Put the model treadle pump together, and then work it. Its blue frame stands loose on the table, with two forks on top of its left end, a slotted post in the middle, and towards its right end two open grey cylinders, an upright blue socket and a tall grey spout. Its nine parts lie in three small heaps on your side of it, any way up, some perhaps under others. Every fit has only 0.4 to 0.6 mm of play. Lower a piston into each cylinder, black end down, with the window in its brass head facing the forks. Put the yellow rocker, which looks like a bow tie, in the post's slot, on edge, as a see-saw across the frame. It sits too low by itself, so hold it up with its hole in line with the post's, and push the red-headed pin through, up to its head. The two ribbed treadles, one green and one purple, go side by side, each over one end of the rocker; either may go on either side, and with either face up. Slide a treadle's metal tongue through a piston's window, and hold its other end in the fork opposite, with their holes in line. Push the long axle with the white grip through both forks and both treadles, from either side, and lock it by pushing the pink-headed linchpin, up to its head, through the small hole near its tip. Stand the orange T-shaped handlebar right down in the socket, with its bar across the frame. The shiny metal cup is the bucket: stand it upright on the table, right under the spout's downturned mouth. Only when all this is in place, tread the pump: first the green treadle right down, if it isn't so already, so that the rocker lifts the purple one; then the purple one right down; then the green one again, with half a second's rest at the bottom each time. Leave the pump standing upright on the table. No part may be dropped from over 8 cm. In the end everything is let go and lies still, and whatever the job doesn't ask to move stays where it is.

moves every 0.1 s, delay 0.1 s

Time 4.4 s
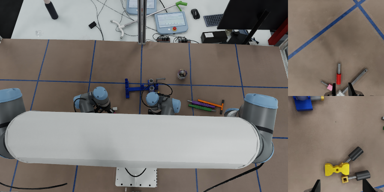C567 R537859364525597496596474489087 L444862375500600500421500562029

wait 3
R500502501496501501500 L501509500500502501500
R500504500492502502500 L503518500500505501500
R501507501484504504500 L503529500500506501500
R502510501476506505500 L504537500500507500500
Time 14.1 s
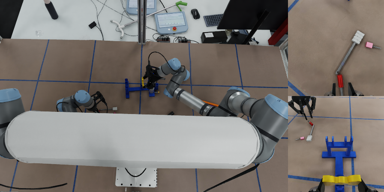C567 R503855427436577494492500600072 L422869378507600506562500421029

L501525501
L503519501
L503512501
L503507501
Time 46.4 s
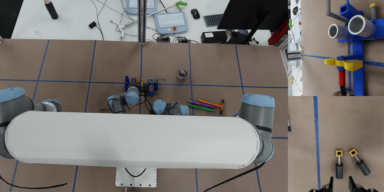C567 R552856355532595501496500600036 L490860432502571570497570429000

L504499500
L503499499
L503500500
L502500499
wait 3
R497504500500500496494 L499496496
R494508500501500492494 L497492492
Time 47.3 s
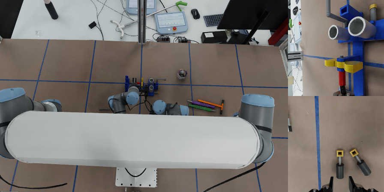C567 R552856355532595501496500600036 L491860432501571571497571429000

R487517500501500483494 L496481481
R481524500502500476490 L495473472500500498500
R478529499502500472500 L489470469497492491532
R476530499502500469500 L485470469495484484532
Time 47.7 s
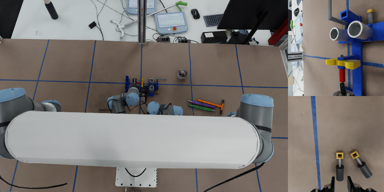C567 R550860355543590502496500600030 L491856428502571570498570429000

R482531499502500475500 L480472470491471475532
R488532499502500480500 L476474471487462467532
R495530499501500487500 L473480471485454463523
R500528500501500493500 L470485473484449460508
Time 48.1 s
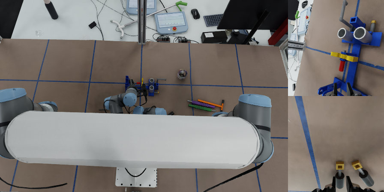C567 R545868355562579503496500600025 L488849420503575566525563427028

R502523500500500496500 L469493473484445461500
R502519500 L469499473483443462500
R501513500 L469505473483440464500
R500508500 L469510473483439465500
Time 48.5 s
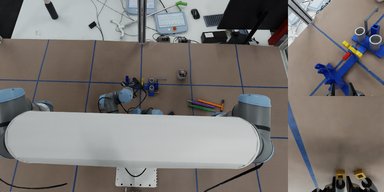C567 R546874355566575503496500600025 L481846414502584555572537441032

R500504500 L469513472483438467500
R499502500 L469515472483437469500
L469516472483436472500
L469516472483435474500
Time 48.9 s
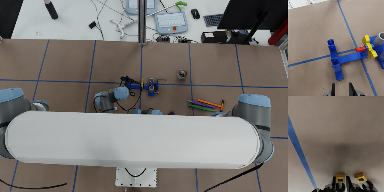C567 R546875355566575503496500600025 L475849407502591542598505483032

L469516472483434477500
L469516472483433479500
L469516472483432481500
L469516472483431483500
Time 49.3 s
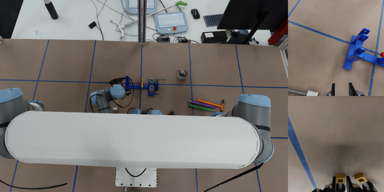C567 R546876355566575503496500600025 L469853400502596529592487538032

L469516473483431486500
L469515473483431488500
L471514474484435491500
L472513476485439494500
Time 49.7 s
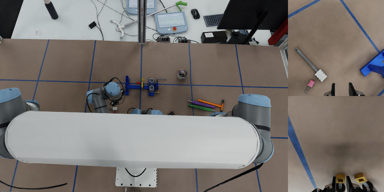C567 R546875355566575503496500600025 L462857393502599515554486583032

L476512479487447496500
L479510482489455498500
L483508487492466499500
L485507491494474500500
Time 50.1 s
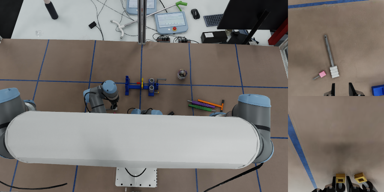C567 R546875355566575503496500600025 L457860388502600504511495599032

L489505495496483500500
L491503497497490500500
L493502499498495501500
L494501500
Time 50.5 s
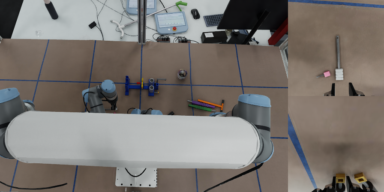C567 R546875355566575503496500600025 L456861386501600501494500600032

L494501501
L495501501
L496501501
L497501501
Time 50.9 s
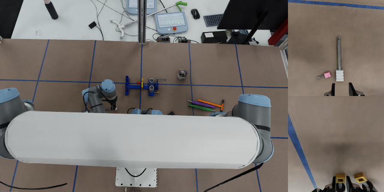C567 R546875355566575503496500600025 L455861386501600500493500600032

L498501500
hold
hold
hold
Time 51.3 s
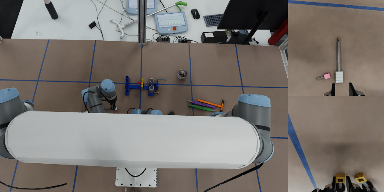C567 R546875355566575503496500600025 L454861386500600500493500600032

hold
hold
R501500500500500500474 L501510500
R501500500500500500474 L501520500501500499500
R500500500500500500474 L501532500
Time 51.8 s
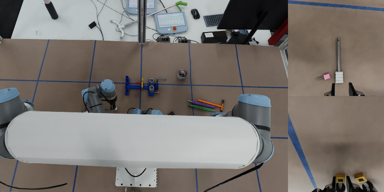C567 R546875355566575503496500600025 L454862386500600500493500600032

L501541499
R500500500500500500480 L501541499
R500500500500500500480 L501538499
R500491500500500501480 L501531499
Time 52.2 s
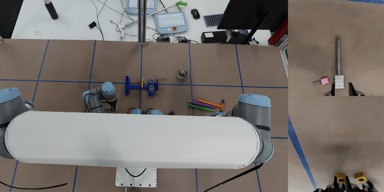C567 R546875355566575503496500600020 L454870386501600501493500600032

R499483501 L501524499
R496473510500500507490 L501516499
R493467520500500512490 L502509499
R489461535500500521490 L502504499
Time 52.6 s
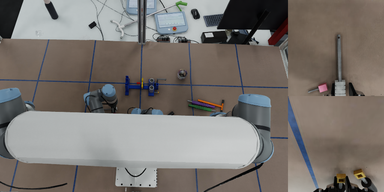C567 R545872355564577503496500600020 L454876386501600501493499600032

R485457546500501528490 L502502499
R482456555500501533490 L503500499
R480456561500501537490 L502500499
R479458565500501539490 L502500499
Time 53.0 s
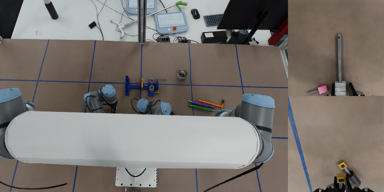C567 R542863365547588502497499600020 L454877386501600501493499600032

R478460567500501540490 L502500500
R477462568500501541490
R477464568500500541490
R477464568500500542490
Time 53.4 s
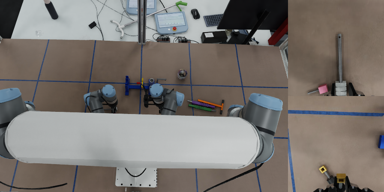C567 R537854381516599502499498600020 L454877386501600501493500600032

R478465568500500542490
R479466569500501542490
R479465569499501541490
R480466569499501541490
